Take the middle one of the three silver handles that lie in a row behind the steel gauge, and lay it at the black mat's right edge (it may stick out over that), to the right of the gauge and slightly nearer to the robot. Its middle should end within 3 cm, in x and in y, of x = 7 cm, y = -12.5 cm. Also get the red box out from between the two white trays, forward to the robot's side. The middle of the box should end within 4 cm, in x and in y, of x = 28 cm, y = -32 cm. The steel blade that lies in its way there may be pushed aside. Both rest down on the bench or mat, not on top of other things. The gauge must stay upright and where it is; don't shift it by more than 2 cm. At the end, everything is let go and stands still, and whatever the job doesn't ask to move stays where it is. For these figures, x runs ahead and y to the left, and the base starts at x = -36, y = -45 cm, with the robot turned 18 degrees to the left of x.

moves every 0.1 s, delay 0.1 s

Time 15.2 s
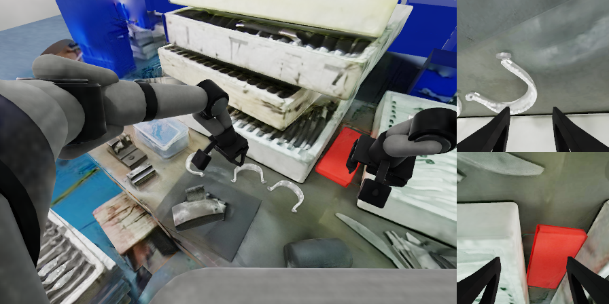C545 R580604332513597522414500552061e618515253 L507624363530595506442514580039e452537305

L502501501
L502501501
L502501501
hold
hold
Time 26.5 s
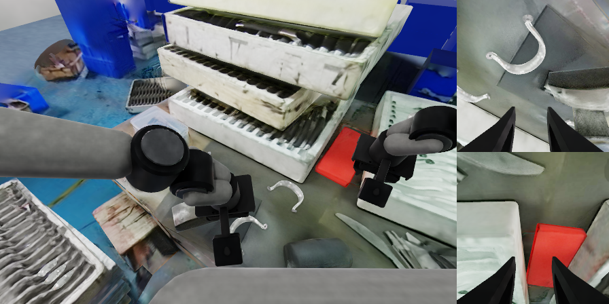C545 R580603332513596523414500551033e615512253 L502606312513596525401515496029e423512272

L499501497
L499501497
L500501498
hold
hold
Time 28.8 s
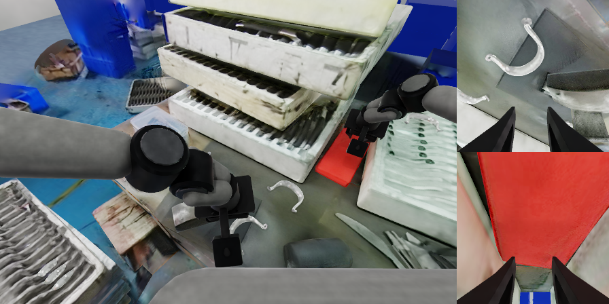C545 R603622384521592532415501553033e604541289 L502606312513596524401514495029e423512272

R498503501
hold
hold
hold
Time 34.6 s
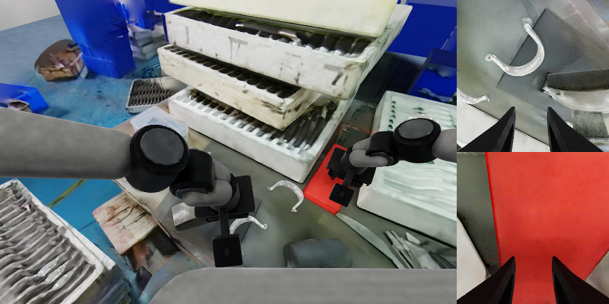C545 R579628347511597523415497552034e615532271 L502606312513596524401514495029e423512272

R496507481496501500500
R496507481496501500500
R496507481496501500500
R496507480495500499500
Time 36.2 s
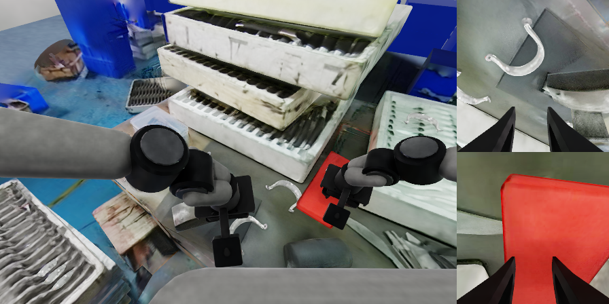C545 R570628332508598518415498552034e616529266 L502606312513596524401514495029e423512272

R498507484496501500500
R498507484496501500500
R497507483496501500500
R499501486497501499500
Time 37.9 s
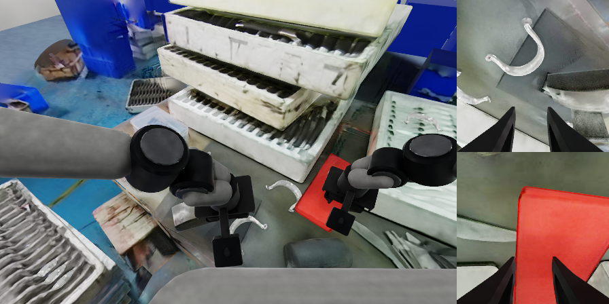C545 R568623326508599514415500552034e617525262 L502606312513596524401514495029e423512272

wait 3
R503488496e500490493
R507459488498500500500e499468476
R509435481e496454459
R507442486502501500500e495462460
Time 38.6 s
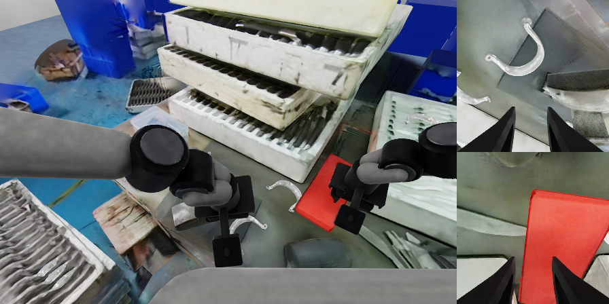C545 R569613322507599511415500552034e616519258 L502606312513596524401514495029e423512272

R505473493e497483478
R503497497
R501503498
R500503499
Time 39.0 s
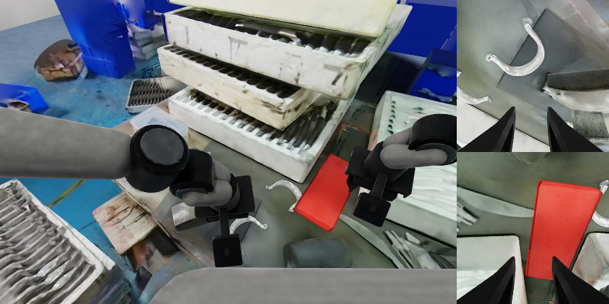C545 R570601319507599513415499552034e615510249 L502606312513596524401514495029e423512272

R500503499
R500503499
R500503499
R500502500
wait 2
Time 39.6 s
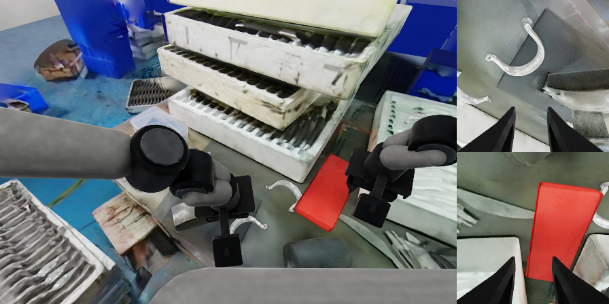C545 R570602319507599513415499552034e615510249 L502606312513596524401514495029e423512272

hold
hold
hold
hold
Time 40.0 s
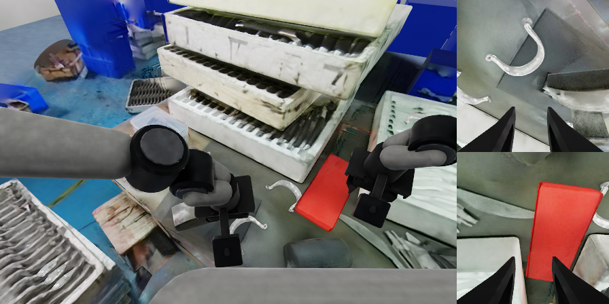C545 R570602319507599513415499552034e615510249 L502606312513596524401514495029e423512272

hold
hold
hold
hold
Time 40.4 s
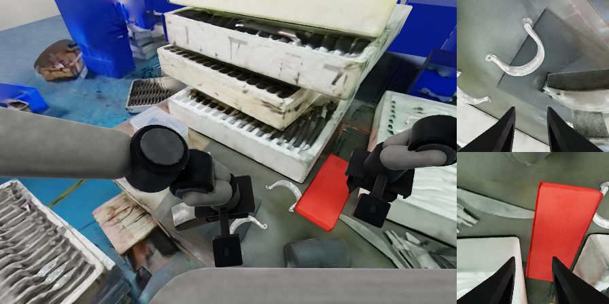C545 R570602319507599513415499552034e615510249 L502606312513596524401514495029e423512272

done
